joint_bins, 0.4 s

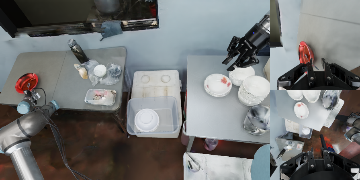R joints 79 -83 62 -53 -62 -123, 491 -233 470, -17 51 -85, -95 -31 0, 32. L joints 128 -15 61 -191 -93 -88, 682 1089 -67, 68 47 -56, -46 -32 -83, 40. Camera -7 -6 1072, 53 18 -83, 9 -98 -16

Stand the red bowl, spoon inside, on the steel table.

128 128 128 128 128 128 92 121 126 128 133 144 113 115
